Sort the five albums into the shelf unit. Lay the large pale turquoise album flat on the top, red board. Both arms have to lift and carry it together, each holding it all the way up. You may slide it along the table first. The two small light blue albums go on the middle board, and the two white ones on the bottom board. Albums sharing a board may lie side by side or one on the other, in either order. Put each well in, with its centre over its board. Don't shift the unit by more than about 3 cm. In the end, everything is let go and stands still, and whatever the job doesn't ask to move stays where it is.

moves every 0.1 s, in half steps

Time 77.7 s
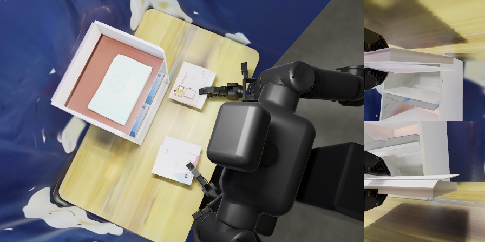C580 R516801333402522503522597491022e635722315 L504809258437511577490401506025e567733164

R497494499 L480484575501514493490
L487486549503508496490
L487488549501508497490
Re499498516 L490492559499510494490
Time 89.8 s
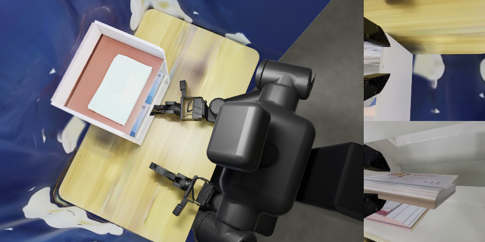C580 R451806313404528502528596493038e592757323 L465799255412517545484402507048e559742167

R497498495507498470507
R499500494508498467500
R499500494508498467500
R520496486504498482500e498498514
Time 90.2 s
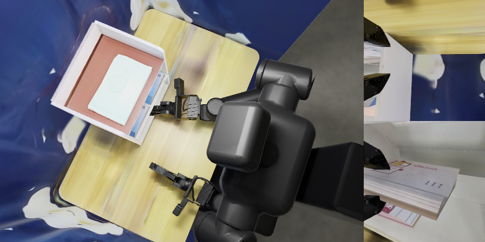C580 R452807313413549503549587498042e590757324 L465799255412517545484402507048e559742167

R540494477e527490509
R557504471
R562506471
R567496473
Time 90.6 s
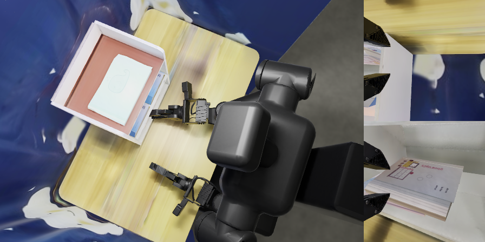C580 R462806308413549503549587499042e597754325 L465799255412517545484402507048e559742167

R570490474
R555494476
R547494487
R545490495
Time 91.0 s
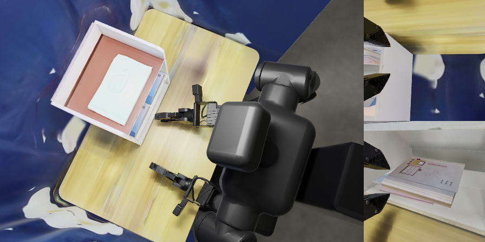C580 R472803305413549503549587499042e606750325 L465799255412517545484402507048e559742167

R542490499
R535492498
R527494500e526484494
R522496500e523486493
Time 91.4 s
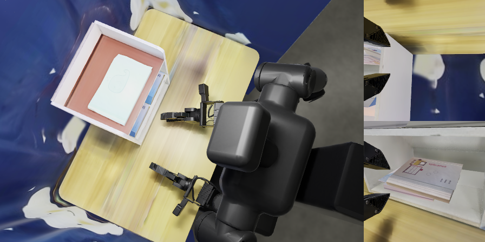C580 R478801305413549503549587499042e611747325 L465799255412517545484402507048e559742167

R516500501
R513500500
R513498503
R514498502
